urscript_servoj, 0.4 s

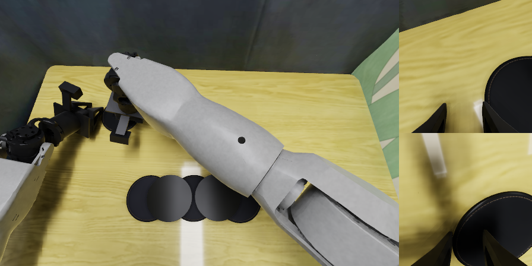R joints -38 -16 63 78 53 31 71, 548 91 16, 3 23 -97, 12 96 23, 32. L joints -7 16 -7 -96 -1 30 16, 585 210 13, 77 -26 -58, -39 -92 -11, 37. Camera 274 -106 547, 40 0 -92, 0 -100 0
servoj([-0.6676, -0.2752, 1.1042, 1.3586, 0.9225, 0.5447, 1.2414]) # right
rq_move(165) # right
servoj([-0.1171, 0.2784, -0.1200, -1.6746, -0.0168, 0.5273, 0.2843]) # left
rq_move(149) # left

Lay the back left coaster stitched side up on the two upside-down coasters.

servoj([-0.6642, -0.2845, 1.0839, 1.4031, 0.8974, 0.5325, 1.2640]) # right
rq_move(163) # right
servoj([-0.1177, 0.2767, -0.1293, -1.6764, -0.0071, 0.5340, 0.3043]) # left
rq_move(148) # left
